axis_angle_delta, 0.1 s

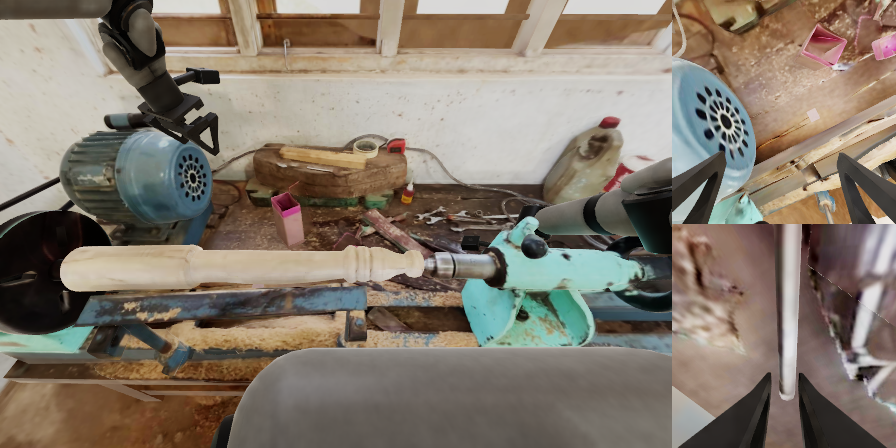R 464 -393 13, -2 -5 -100, 85 -52 0, 22. L 542 337 379, 21 -12 -97, -50 -86 0, 89. Base. Camera 64 59 637, 70 0 -72, 0 -100 0

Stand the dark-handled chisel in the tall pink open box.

right position: 0.1 -0.4 0.0; rotation: -0.78 -0.37 -0.49 0.5; gripper: 2.1
left position: 0.0 0.0 0.0; rotation: -0.30 0.08 0.95 0.1
base: 0.0 0.0 0.0
